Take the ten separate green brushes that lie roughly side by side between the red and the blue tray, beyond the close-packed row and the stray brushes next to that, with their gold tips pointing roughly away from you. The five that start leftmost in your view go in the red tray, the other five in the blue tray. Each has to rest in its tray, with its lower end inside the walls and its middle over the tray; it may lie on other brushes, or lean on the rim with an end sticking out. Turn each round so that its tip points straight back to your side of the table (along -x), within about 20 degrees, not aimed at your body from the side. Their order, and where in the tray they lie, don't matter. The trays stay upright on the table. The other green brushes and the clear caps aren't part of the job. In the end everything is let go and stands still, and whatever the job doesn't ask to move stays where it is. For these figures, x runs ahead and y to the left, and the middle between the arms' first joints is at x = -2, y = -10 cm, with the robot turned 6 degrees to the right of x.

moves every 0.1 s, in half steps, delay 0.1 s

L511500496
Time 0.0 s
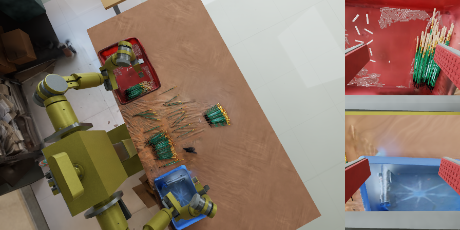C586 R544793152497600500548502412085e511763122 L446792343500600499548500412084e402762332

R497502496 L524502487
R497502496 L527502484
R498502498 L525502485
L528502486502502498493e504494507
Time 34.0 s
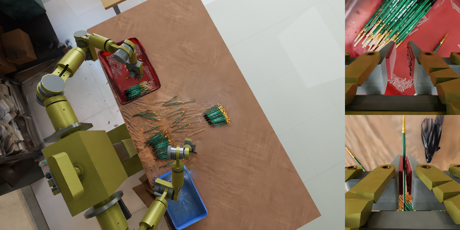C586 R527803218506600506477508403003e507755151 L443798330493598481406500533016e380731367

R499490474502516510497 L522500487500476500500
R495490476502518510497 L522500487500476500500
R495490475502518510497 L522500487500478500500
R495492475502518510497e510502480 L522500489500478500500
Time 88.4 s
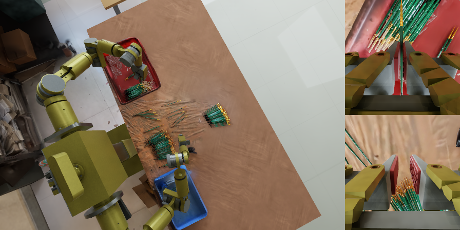C586 R517807229498597522510523403016e517752140 L448797327490598482414500551003e390737361

R496506529500486490500 L476500513500514500497
R500504529500486490500 L479500515500514500497
R502504528498486490500 L478502513500514500497
R502504528498486488500e478504531 L478502513500514500497
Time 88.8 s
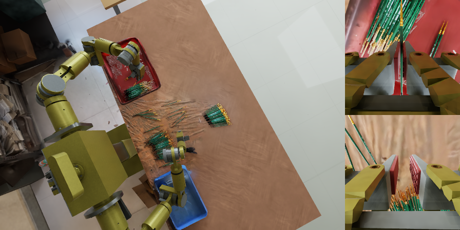C586 R517809234503598522522521405016e513753146 L443797330488598484420500560003e386736363

R502504528498484488500e472508532 L478500513500516500497
R498506529498486490500 L478500513500516500497
R502504528498486490500 L478500513500514500497
R501504526498484488500 L479502515500514500497
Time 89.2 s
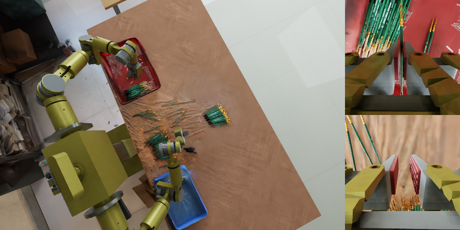C586 R518810240509597521534517407016e509753152 L439797332486598485428500569003e383735365

R502504528498486488500e477502527 L479502515500514500497
R502504528498486488500e473504530 L478502513500514500497
R497504527498486490500 L478502513500514500497
R501504526496486489500 L480508512500510502497
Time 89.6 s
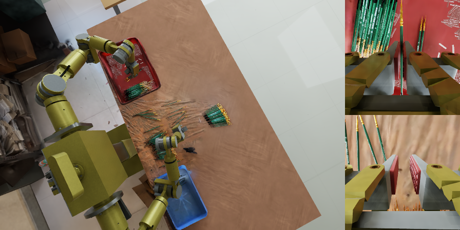C586 R518811247516597520547511412016e506751158 L434798335485598487437500578003e379734366

R502504528496486489500 L482512510500508500497e480488510
R501504526496486491500e477498525 L482512510500506500497e478488511
R502504522496488491500e472504524 L482510512500504502497
R497504517499492494500 L487508507
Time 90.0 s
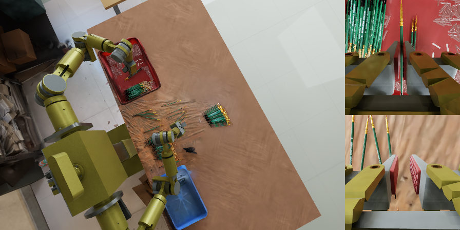C586 R519811252521596519555505417016e503750162 L431799338484598488440500580003e375733367

R499504515499494496500 L493512504
R499506516497496496500 L495516503
R501506516498496498500 L495516503
R501506514500496498500e480506512 L495514503
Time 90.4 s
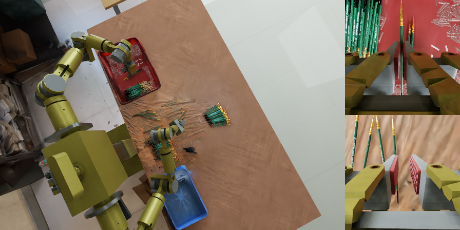C586 R519813255523595519558502419016e501749165 L429802338483598488441500580003e373733368

R500506512499496496500e478510511 L495512503
R494506511 L494512501e491490506
R498504509 L496510501e493488506
R501506506 L496508503
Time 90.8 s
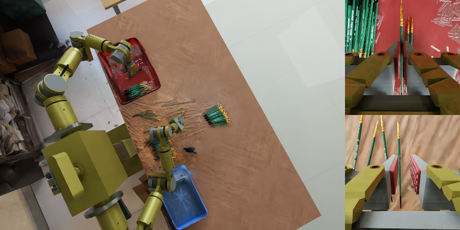C586 R519814257524595519560501420016e498749168 L428805339483598488440500580003e372733368

R501506504 L498508502
R498506502 L498508500
R498508502 L500508500
R500506502e488508502 L500508500
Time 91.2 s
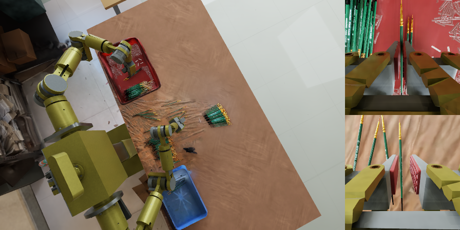C586 R519815258524595519560501420016e497749168 L428806339484598488441500580003e371733368

R500506502e488508502 L498506500
R496506503 L498504500
R500504500 L500504500e497488505
R500504500 L500504500e497486507
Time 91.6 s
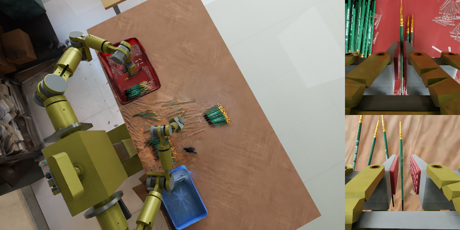C586 R519816258524595519560501420016e496750168 L428807339484598488441500581003e371733368

R500504500 L498504502
R500504500 L500506500
R500506500 L500506500
R498506500 L500504500
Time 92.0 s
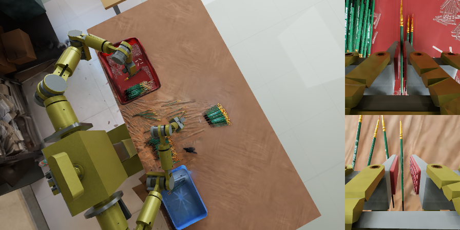C586 R519817259524595519560501420016e496750168 L428808339484598488441500580003e371732369

R500506500 L500504500
R500506500 L500506500
R500504500 L498506498
R500504498 L498506498e497488505
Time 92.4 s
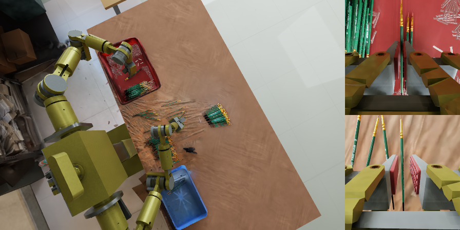C586 R519818259524595519560501420016e496751168 L428809339484598488441500580003e370732369

Le499488504
hold
hold
hold
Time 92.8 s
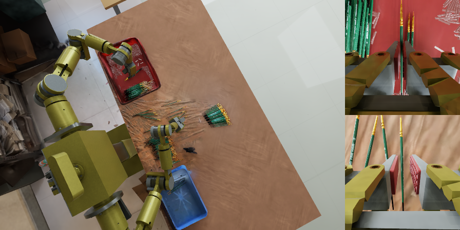C586 R519818258524595519560501420016e495751168 L428810339484598488441500581003e370731369

R500506502500498500500 L500508500
R501510504 L500518500
R500508500 L500522500
R500504500 L500522500
R500504500 L500520500
